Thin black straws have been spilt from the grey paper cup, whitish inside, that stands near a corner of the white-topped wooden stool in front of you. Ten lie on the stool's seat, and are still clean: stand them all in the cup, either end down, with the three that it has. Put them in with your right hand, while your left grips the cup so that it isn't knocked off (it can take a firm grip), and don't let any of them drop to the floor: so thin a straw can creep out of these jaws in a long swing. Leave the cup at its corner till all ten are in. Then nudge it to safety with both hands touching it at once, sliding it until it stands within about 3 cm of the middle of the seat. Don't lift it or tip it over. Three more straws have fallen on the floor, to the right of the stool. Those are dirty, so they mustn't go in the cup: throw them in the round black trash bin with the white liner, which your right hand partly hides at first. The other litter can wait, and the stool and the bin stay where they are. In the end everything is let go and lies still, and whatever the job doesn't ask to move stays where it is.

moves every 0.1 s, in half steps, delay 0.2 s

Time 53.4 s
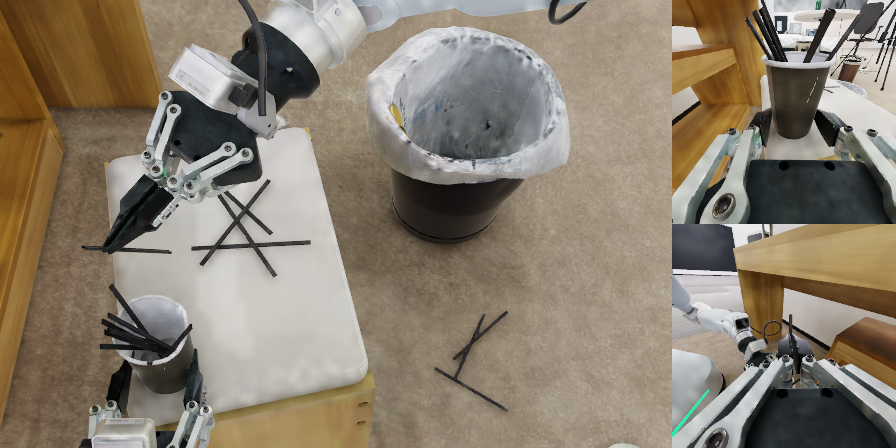C559 R461624314434514426425493565003e595586366 L464673316500523597600500500056e495667158

R500566474487504503498
R505588491
R503588503
R502578504e491550498
R502554501e497544497
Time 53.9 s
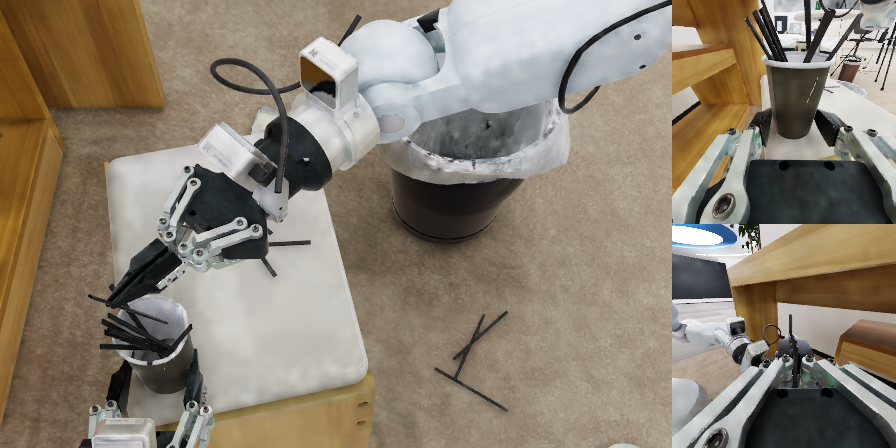C559 R460637309429500430430499571003e596600366 L464673316500523597600500500056e495667158

R499536502
R500516500
R500508497
R498504499
R500504500
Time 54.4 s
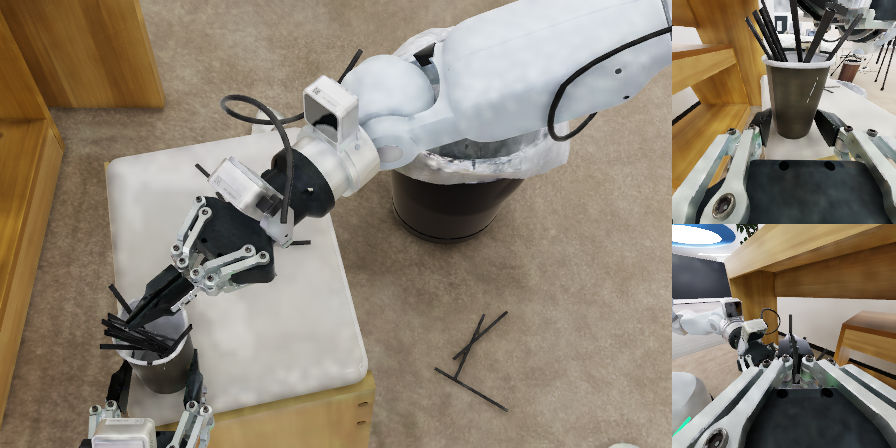C559 R461646309429500430430500571003e595606366 L464673316500523597600500500056e495667158

R500502500500500500514
R500502497500500500512
R498502499500500500509
hold
hold
hold
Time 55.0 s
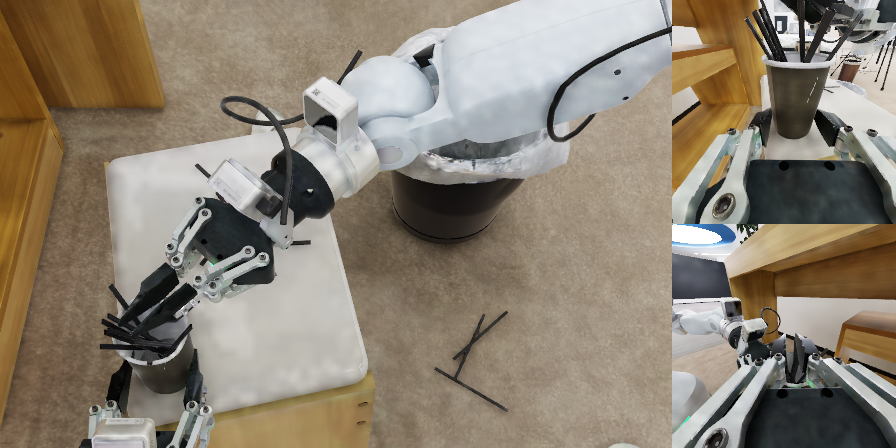C559 R461647309429500430430500571013e595606366 L464673316500523597600500500056e495667158

hold
R502494504507498495500
R502488510512498492500
R507472526523496485500
R511470540530494476500
R514478561541494472500
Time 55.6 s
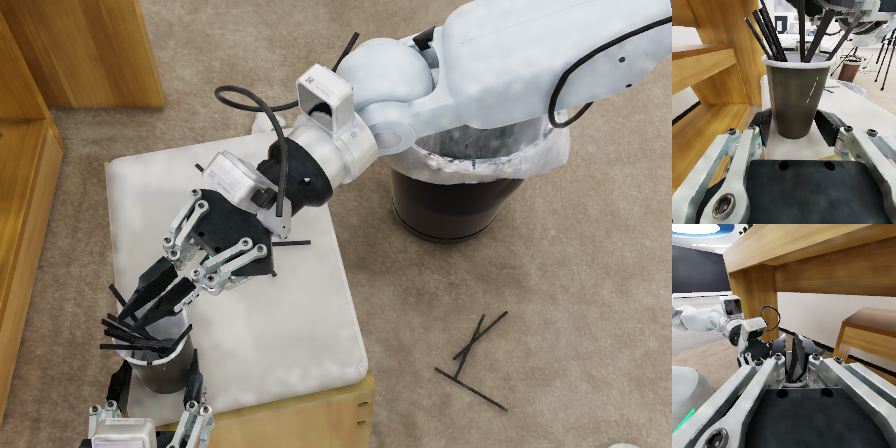C559 R461646310430509429429500570014e595602366 L464673316500523597600500500056e495667158

R517496574548492467500
R516516575549492466500
R511528569549492466500e461440491
R511542561549492463500e446448489
R508542556548492464500
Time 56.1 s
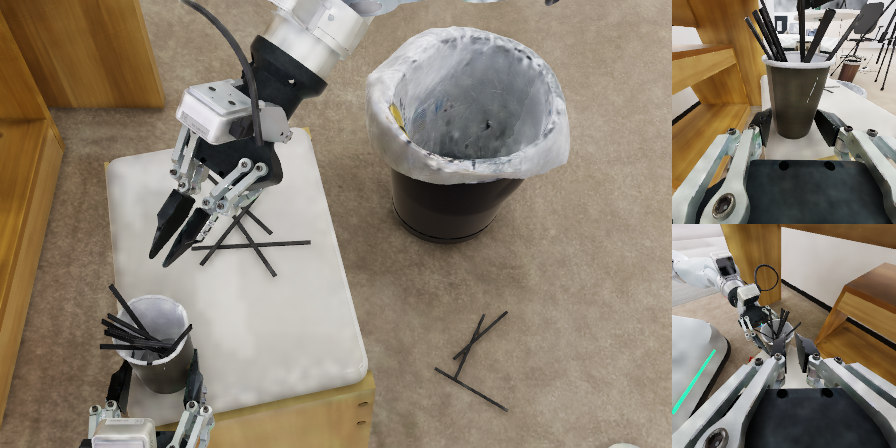C559 R466648326445555437423496563014e593582365 L464673316500523597600500500056e495667158

R509550549548490464500
R510556547548490464500
R508554538542492468500
R505550528537494471500
R504538517525496479500
